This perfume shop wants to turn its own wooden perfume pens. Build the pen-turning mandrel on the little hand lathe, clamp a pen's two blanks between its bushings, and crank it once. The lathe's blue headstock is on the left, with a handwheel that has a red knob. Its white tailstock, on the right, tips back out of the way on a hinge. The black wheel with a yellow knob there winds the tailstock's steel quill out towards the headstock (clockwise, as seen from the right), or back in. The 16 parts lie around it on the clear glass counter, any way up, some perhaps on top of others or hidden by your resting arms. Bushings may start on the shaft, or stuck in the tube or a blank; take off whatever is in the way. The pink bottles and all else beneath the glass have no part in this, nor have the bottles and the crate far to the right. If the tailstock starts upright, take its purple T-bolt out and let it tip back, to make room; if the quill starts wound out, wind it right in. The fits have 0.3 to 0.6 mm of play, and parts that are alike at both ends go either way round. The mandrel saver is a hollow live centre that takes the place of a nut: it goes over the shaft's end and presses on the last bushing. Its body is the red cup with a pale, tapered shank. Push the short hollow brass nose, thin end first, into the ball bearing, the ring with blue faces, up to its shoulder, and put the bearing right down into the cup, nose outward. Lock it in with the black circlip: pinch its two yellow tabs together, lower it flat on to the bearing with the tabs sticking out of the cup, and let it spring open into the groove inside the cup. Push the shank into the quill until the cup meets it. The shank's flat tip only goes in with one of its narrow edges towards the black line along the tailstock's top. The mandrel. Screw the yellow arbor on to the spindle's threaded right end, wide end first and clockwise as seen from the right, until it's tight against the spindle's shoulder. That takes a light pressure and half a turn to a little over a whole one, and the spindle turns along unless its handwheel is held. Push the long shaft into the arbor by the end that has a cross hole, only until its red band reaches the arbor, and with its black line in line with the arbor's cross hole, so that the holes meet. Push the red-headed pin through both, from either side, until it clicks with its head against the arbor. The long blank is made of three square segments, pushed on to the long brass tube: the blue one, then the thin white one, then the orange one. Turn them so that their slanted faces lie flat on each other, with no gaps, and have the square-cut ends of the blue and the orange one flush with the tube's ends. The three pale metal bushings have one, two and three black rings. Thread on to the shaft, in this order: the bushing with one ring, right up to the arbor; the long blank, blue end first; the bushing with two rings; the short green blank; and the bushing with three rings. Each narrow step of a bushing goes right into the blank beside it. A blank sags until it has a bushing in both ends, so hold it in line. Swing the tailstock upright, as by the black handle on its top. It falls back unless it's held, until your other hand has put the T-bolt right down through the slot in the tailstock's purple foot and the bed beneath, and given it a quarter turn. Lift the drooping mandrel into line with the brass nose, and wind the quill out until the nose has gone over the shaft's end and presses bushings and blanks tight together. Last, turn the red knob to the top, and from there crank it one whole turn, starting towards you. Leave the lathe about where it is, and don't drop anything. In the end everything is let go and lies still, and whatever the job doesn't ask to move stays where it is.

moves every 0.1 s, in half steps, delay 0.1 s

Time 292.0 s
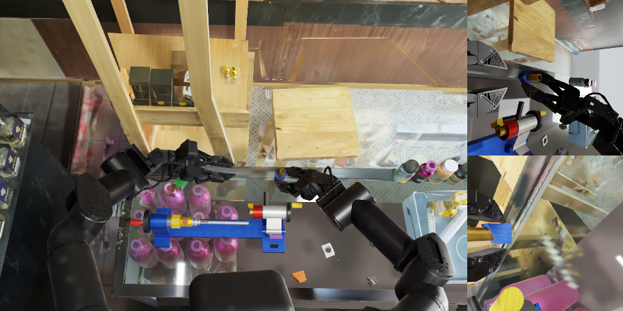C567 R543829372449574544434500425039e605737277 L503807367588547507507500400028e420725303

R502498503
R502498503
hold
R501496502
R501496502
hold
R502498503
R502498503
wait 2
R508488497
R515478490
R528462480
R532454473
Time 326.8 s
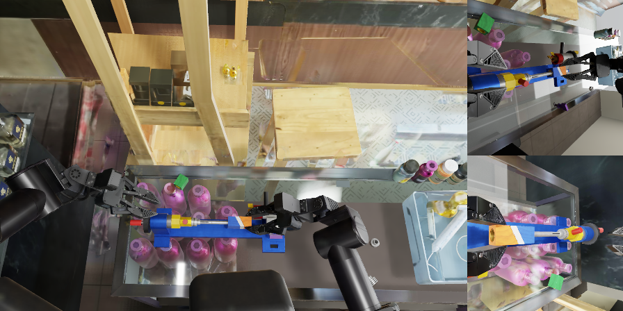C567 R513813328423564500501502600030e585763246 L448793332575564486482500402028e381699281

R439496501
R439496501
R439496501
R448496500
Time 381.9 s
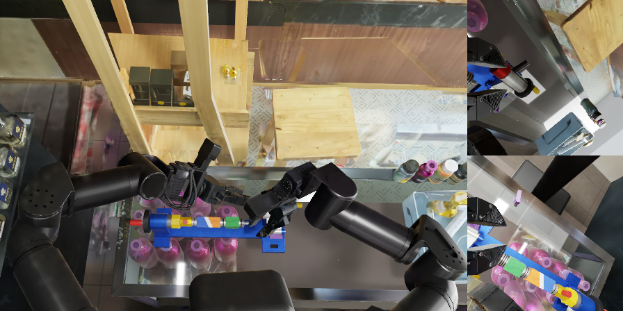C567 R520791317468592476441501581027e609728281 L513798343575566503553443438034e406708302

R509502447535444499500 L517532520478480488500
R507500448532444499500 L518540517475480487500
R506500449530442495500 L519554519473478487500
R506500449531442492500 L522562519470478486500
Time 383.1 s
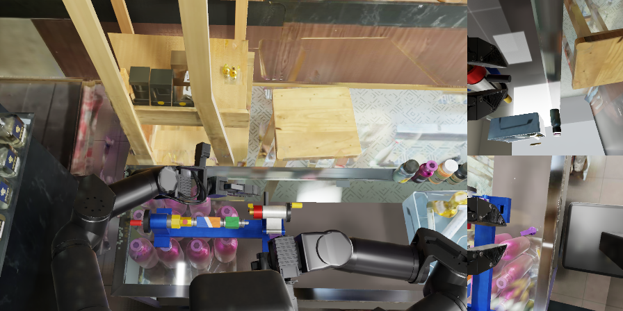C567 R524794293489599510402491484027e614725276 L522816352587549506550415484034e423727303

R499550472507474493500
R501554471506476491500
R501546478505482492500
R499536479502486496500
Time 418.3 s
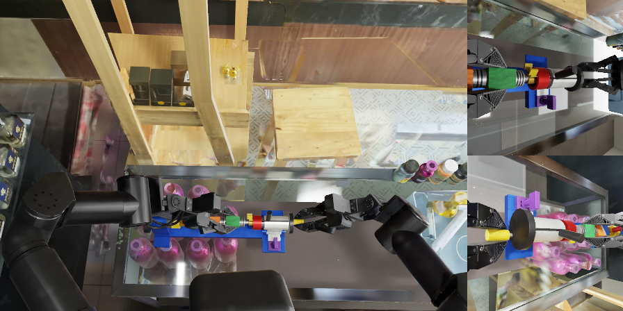C567 R553819330429570500501500600017e619732258 L503813327569572500498501400030e402707300

hold
R500502488
R501504478
R501500476
R499496477
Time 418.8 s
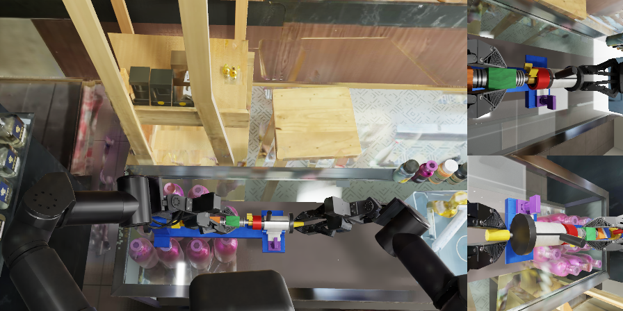C567 R553819328429571500501500600017e620732257 L503813327569572500498501400030e402707300

R499492477
R501488478
R500492486
R501496494
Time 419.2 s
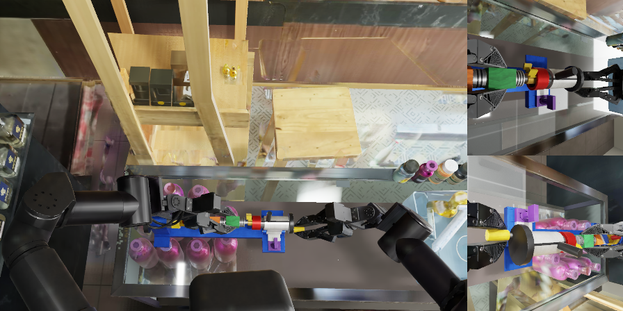C567 R553818324429571501501500600017e622729254 L503813327569572500498501400030e402707300

hold
hold
hold
L500500500500500500514
L500500500500500500512
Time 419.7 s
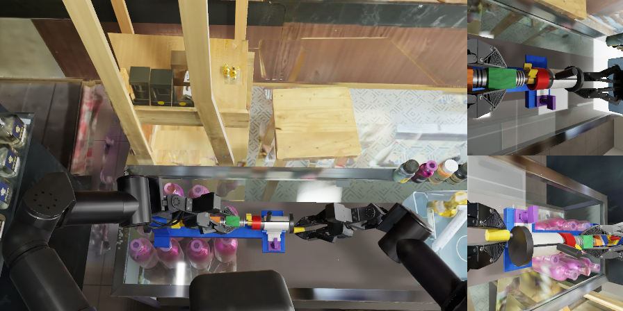C567 R553817324429571500501500600017e622729254 L503813327569572500498501400030e402707300

L500500500500500500510
hold
hold
hold
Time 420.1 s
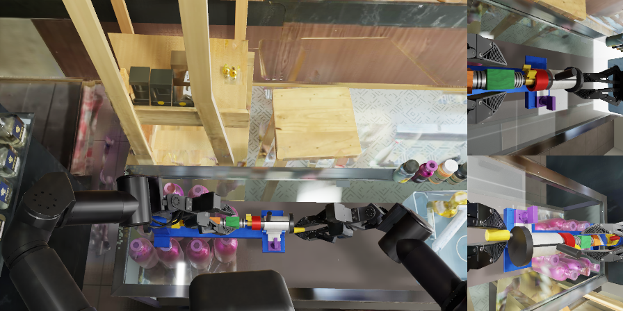C567 R553817323429570500501500600017e622728254 L503813328569572500499501400040e402707300

R500490493 L491492496
R500480488 L480482498
R500472493 L465466501
R500470500 L454456503
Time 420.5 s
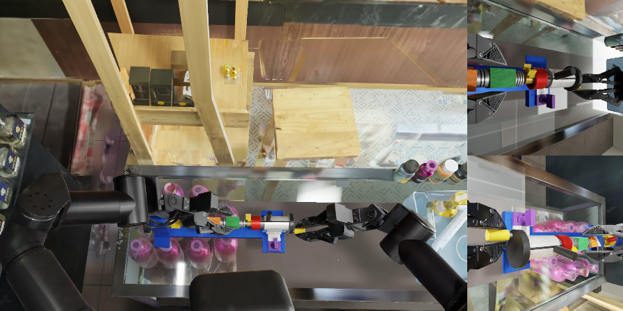C567 R553815322429570500501500600017e623726253 L501810327570572499498501400040e400705299

R500472507 L441450504
R500472514 L433450502
R501474523 L424448503
R500478531 L418444502
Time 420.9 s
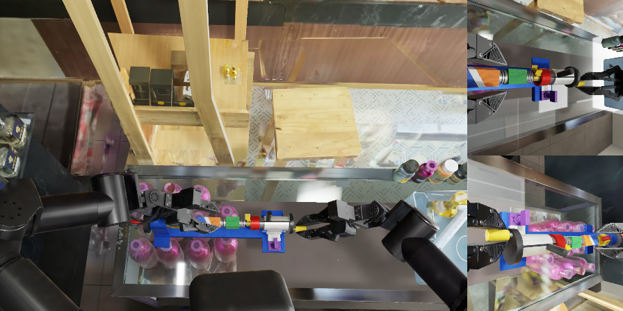C567 R553810323429571500501501600017e625724253 L491802327570572499498500400040e392699293

R501486535 L423450506
R501490542 L433458507
R500502545 L437472504
R501512542 L436482503
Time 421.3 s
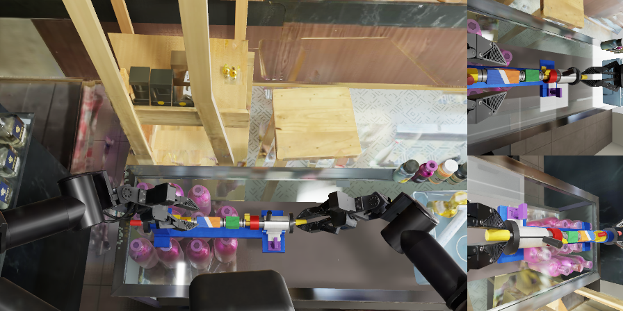C567 R553808328429570499500501600017e623726256 L475793326569572499498501400040e381694280

R499522529 L427490501
R501528521 L417496503
R500530512 L405500503499496498500
R499530503 L401500504
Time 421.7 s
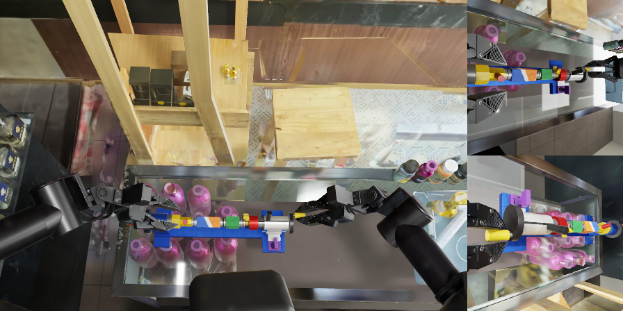C567 R553812333429570500501500600017e620730259 L461791325570572498497500400040e375695270

R501524497 L403508504
R500520496 L412512503
R500516496 L415522499
R500514493 L412532496
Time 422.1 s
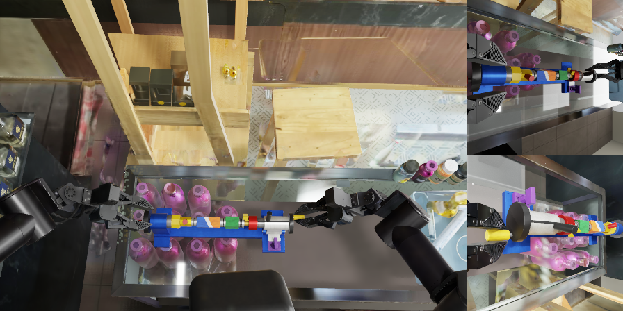C567 R553816333429570500501501600017e618732259 L443792326570571499498501400040e372697262

R499512491 L417536496
R501512490e497510488 L424536496
R500510488e499508487 L445528495
R500508488 L460522492
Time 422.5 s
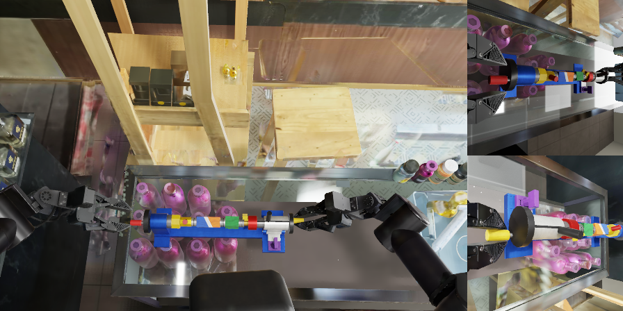C567 R553818331429570500501501600017e618733258 L428797326570571500499501400040e372699261

R500504496 L480512494
L493508497
L501504497
hold
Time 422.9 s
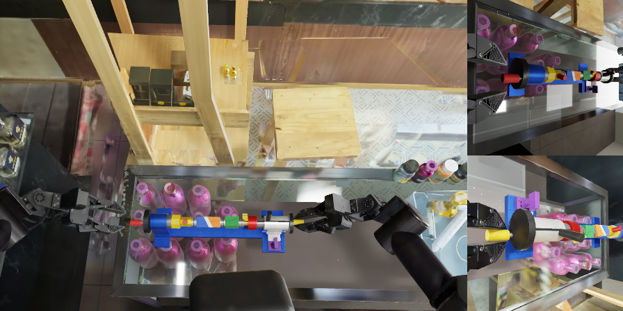C567 R553819330429570500501500600017e618734257 L424799325570571500499501400040e373700262

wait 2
R500502496
R499502491
R501504490
R500504493
R500502493
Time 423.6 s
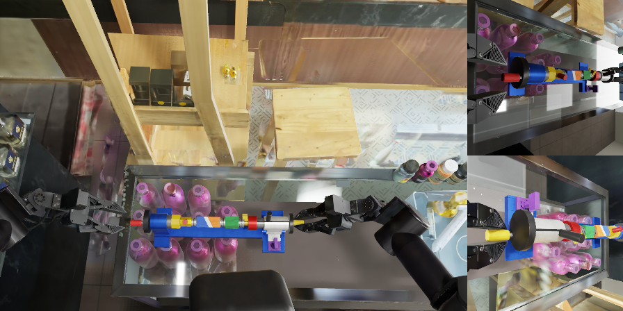C567 R553819330429570501501499600017e618733257 L424799325570571499499500400040e373700263

R500502493
R500502493
R500502493
R500502493
R500502493
R500502493
R500502493
R498502494
R498502494
R500502493
R500502493
R500502496499500498509 L507508500
R500502496 L515516502
R500502496498500501514 L522524498
R501502497498500501514 L525528498499500498500
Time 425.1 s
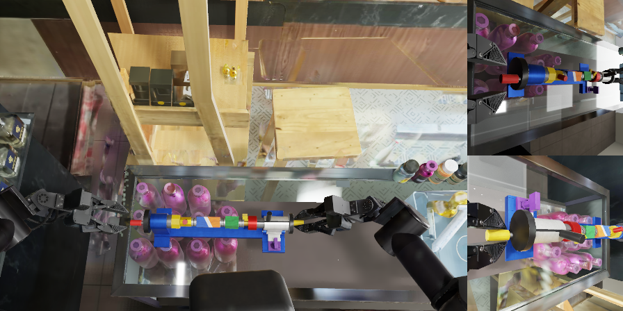C567 R553819329430571501501499600018e619733256 L426801326570571500499501400040e373700264

R502496499498500501520 L521526496
R500486507501500502513 L518522495
R515470509504500502508 L517518497
R525456510 L517516497
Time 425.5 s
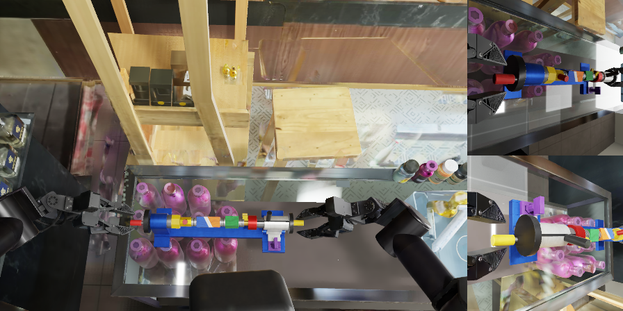C567 R555820328430571499500501600037e619732256 L430805326571571500499501400040e375701268

R538446512 L510510496
R541442509 L503504498
R535448511
R525458510
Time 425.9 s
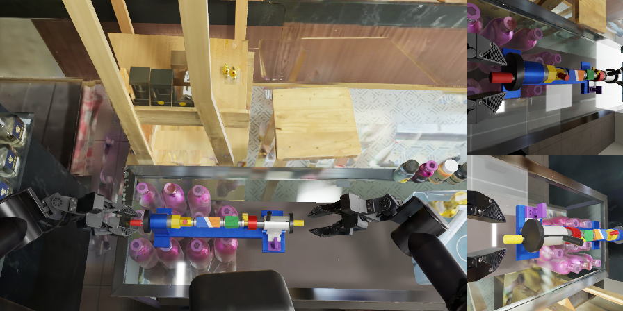C567 R562812328430571500500501600039e623727254 L432807325570571499499500400040e376702269

R508474509
R499484510
R492488510 L501498502500500500461
R492488510 L501498502500500500461
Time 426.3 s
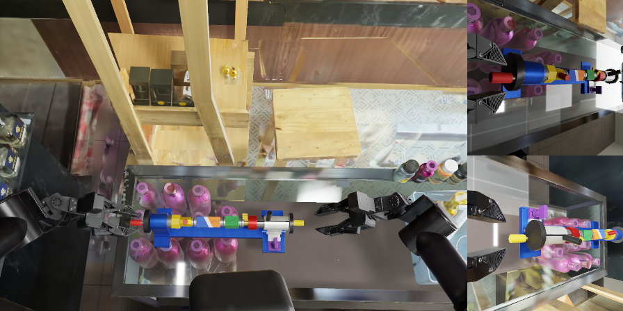C567 R566808328430572500500501600039e624724253 L432807325570571499499500400035e376702269

R492488510 L500498500500500500471
R492488510 L500498500500500500484
R492488510 L500498500500500500484
R495492508 L501498502500500500484
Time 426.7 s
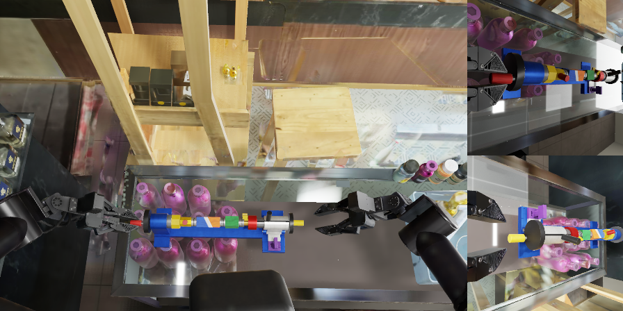C567 R566808328430571500500500600039e624724253 L432807325570571499499500400017e376702269

R496494505
R498496504
R498498504
hold
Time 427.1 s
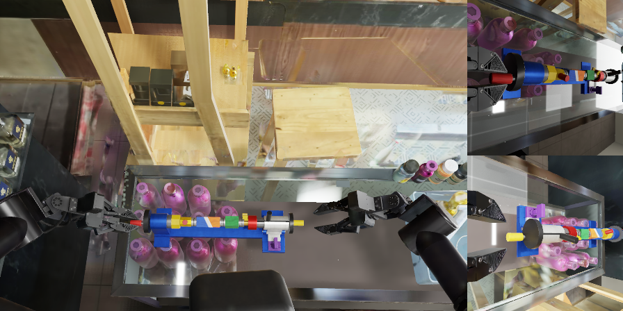C567 R565807329429571501500500600039e624724253 L432807325570571499499500400017e376702269

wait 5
L500498507
L500496512
L501496516
L499498517
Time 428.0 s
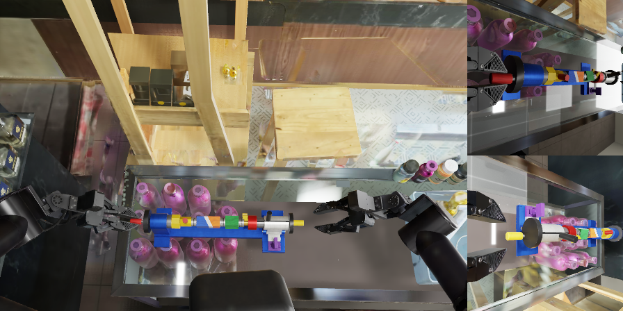C567 R565807329429571501501499600039e624724254 L432807326570571499499500400017e376702270

L500500512
L500500507
hold
hold
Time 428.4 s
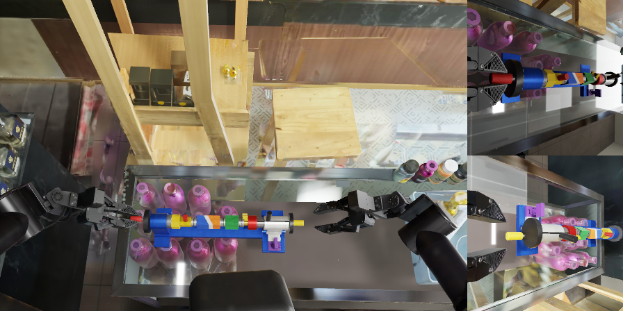C567 R565807329429571501500499600039e624724254 L432806328570571499499500400017e377702272

hold
hold
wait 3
L500504488
L499506477
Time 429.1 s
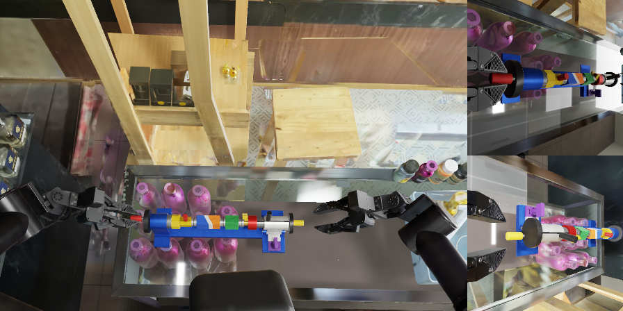C567 R565807329429571501500499600039e624724254 L432806328570571499499500400017e377702271

L500512469
L500520467
L500530469
L499538468
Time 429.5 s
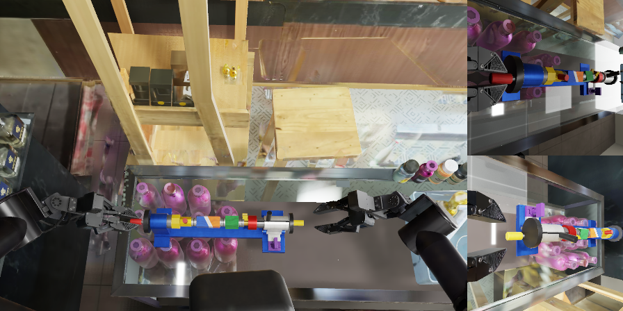C567 R565807329429571501501499600039e624724254 L432807325571570501499502400017e376702270

L499546479
L500500500500500500490
L500500500500500500490
L499480506
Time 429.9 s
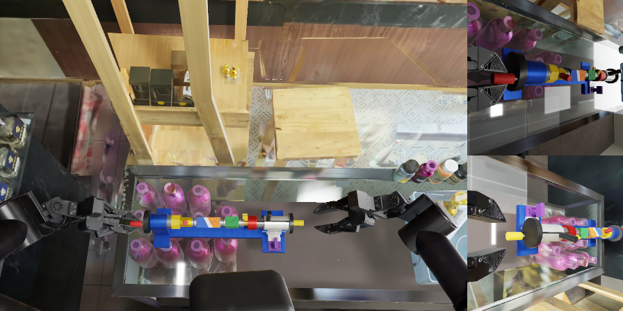C567 R565807329429571501501499600039e624724254 L432809325572570501499503400017e376704270

L499482503
L500476500
L501468502
L503460505
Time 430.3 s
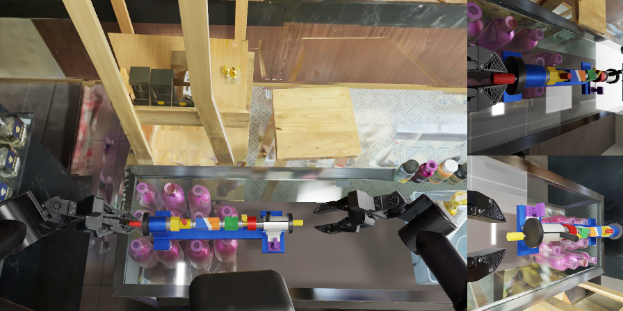C567 R565807329429571501500499600039e624724254 L431808324571571501500502400017e375703269

L506450506
L506444513506500494490
L507438507504502495490
L506438517507500496490
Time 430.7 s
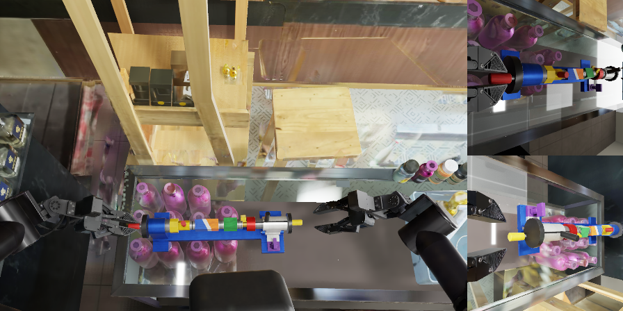C567 R565807329429571501501499600039e624724254 L431806324570571501500501400018e374701266

L507424503
L508434524509498492490e488488465
L505446508504500495490e489490467
L504456521508498495490
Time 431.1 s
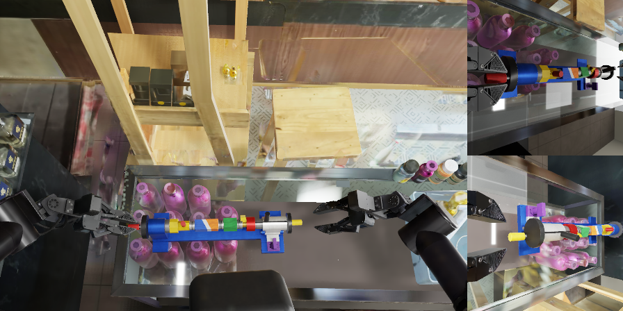C567 R565807329429571501501499600039e624724254 L431803322570571499499500400017e373700263

L505456518507500496490e492492479
L503464524508498495490
hold
L500502496
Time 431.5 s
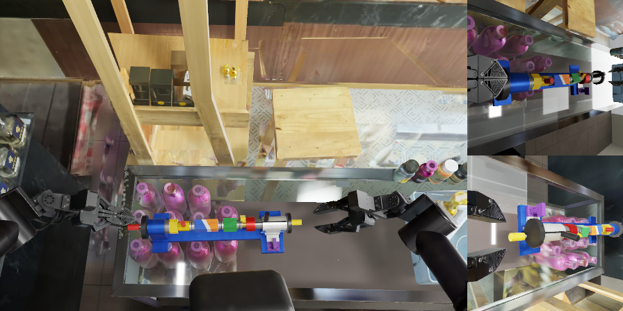C567 R565807329429571501501499600039e624724254 L432797326572569502499504400000e372700261

L498504494
L498504494
L498504494
L498504494
L498504494
L500504496
L501502497
hold
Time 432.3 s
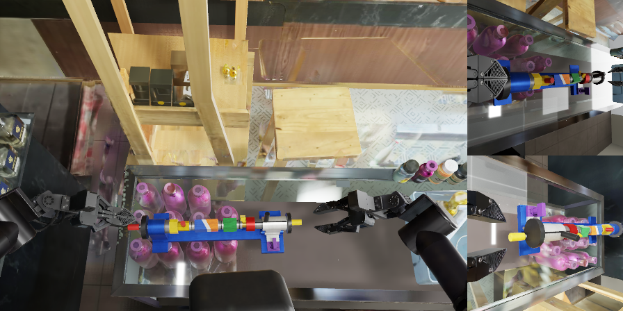C567 R565807329429571501501499600039e624724253 L432797325572569502500504400000e372700261

hold
R487492499 L490502499498500501514
R473486498 L479504501497500502511
R453476497499500498510 L469506503495500503524
R439468496500498496510 L467508504495500503517
R416456494500496496517 L469508503497500502522
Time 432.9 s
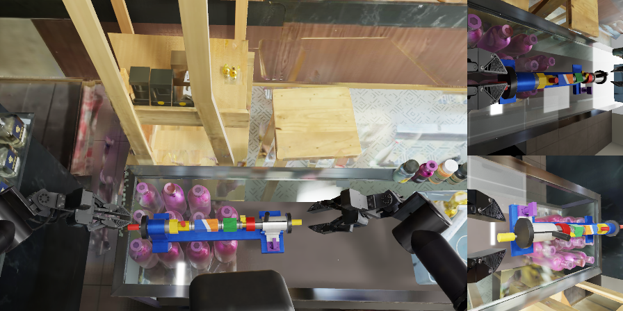C567 R558804329430571501501500600043e625723254 L428797326571570501500501400018e372700262

R402450495501498497513 L471508502497502502515
R399450493502498496514 L482506502497502502509
R401454494502496496509 L494504502
R403464493501496497510e474540523
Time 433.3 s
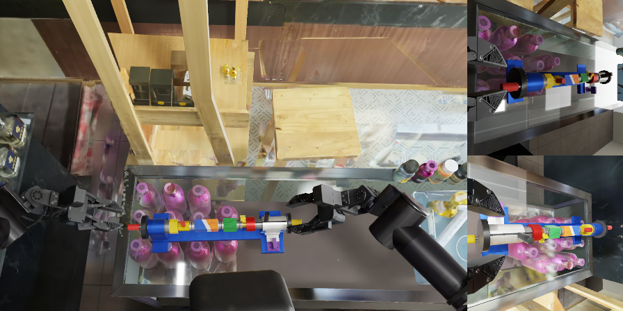C567 R540795328432574500501500600060e624723256 L423798326571571499499500400035e373700263

R404474494501498497506e466550529
R391484493500498500505
R385492494501496497500
R371496491500496496500
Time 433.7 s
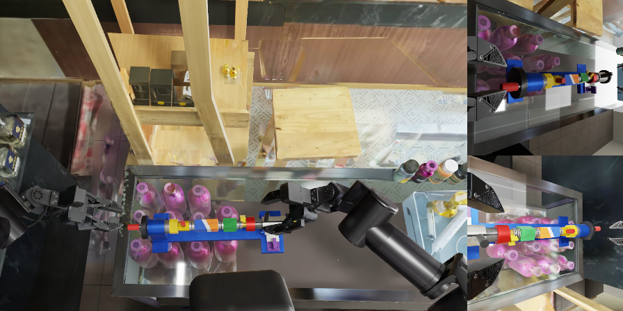C567 R521791327435576500500500600068e617732263 L423798326571571499499500400035e373700264

R363494492502496496500
R366498490502496496500
R377502488e402548555
R385514490500496496500e400542544
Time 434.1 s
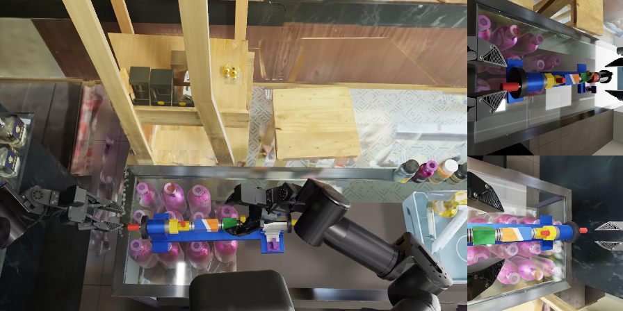C567 R496792327437578500499499600069e600742275 L423798326571571499499499400035e373700264

R387524489498496497500
R387532489498496497500
R389538489500498496500
R404536490500498496500
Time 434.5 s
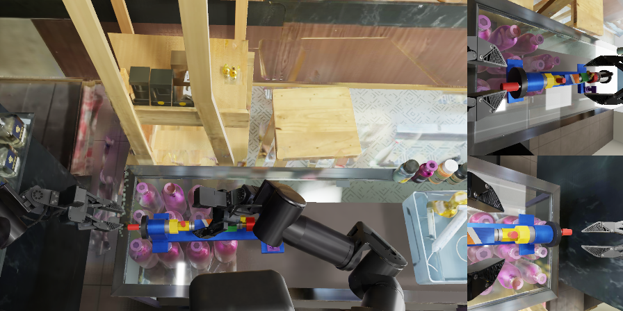C567 R473796325439579499497500600069e581748283 L423798326571571499499499400035e373700264

R419530492500498496500
R444522497
R459516495
R482512497
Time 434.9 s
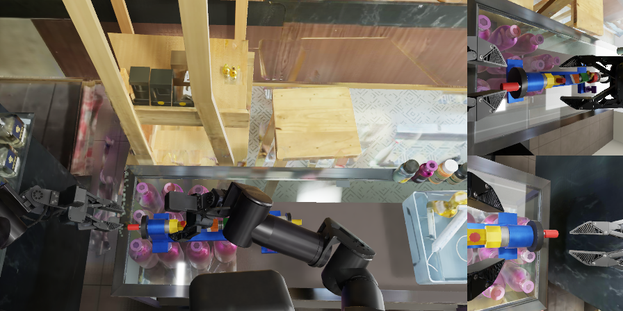C567 R458801324441580498496500600069e567750286 L423798326571571499499499400035e373700264

R493506497
hold
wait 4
R493512500
R487522501
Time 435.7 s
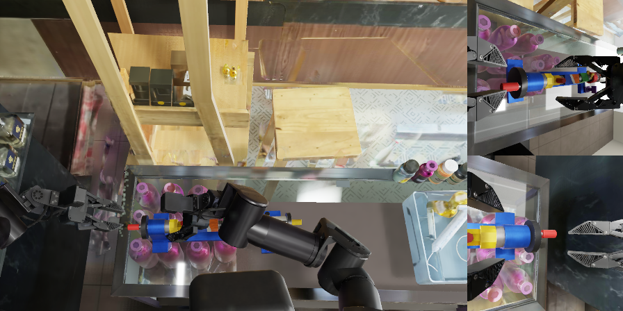C567 R456803324441581498496500600069e564751286 L423798326571571499499499400035e373700264

R477536498
R471546499
R469548496
R472544496e472498504
